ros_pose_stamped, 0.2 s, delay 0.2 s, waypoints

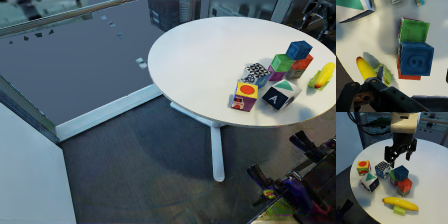R 511 -329 208, 1 0 -100, 92 -39 1, 88. Camera 250 416 526, 57 -28 -78, -50 -86 -6
pose: {position: {x: 0.5109, y: -0.3294, z: 0.2080}, orientation: {x: 0.835, y: 0.551, z: 0.003, w: 0.002}}
gripper: {position: 0.0881}

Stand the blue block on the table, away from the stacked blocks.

pose: {position: {x: 0.5215, y: -0.3382, z: 0.1962}, orientation: {x: 0.845, y: 0.535, z: -0.001, w: -0.001}}
